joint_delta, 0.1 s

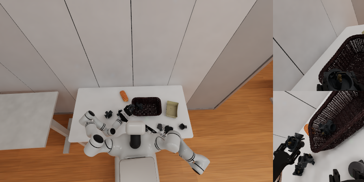R joints -33 85 -140 -113 -12 -3 91, 213 -127 119, 66 52 -54, -16 -61 -78, 37. L joints -57 -92 11 -107 39 72 85, 383 20 170, 77 -50 -40, -64 -61 -47, 54. Camera -190 -2 1444, 51 -3 -86, -5 -100 0

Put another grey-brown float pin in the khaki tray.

R498506503500370504369498 L489477515514495536560459
